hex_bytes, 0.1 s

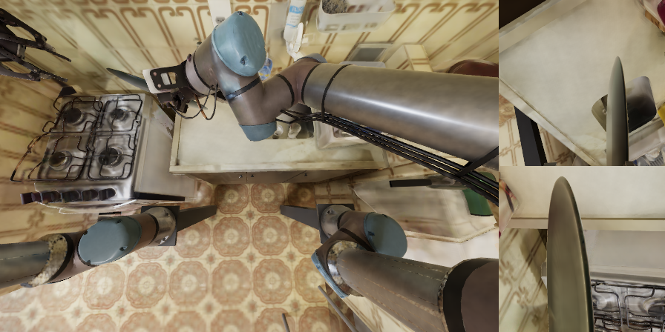R -223 359 309, -71 64 28, -16 23 -96, 6. L -505 308 348, 74 67 -4, 37 -35 86, 49. Camera 857, 1 97 24, 100 -1 0

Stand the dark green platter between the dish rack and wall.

8B57A86FB84C879948FE98008007E18008008006EB
